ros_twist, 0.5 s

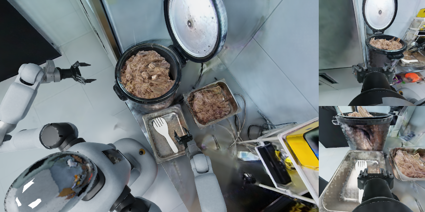R 419 -124 117, 32 66 -68, 90 -43 1, 55. L 301 460 289, 76 -33 -56, -38 -92 2, 102. Camera 223 -134 1219, 20 18 -96, 68 -73 0

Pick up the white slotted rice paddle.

right_twist: {linear: {x: -0.079, y: 0.027, z: -0.065}, angular: {x: -0.05, y: 0.02, z: 0.19}}
right_gripper: {position: 0.056}
left_twist: {linear: {x: 0.000, y: 0.000, z: 0.000}, angular: {x: 0.00, y: 0.00, z: 0.00}}
left_gripper: {position: 0.102}
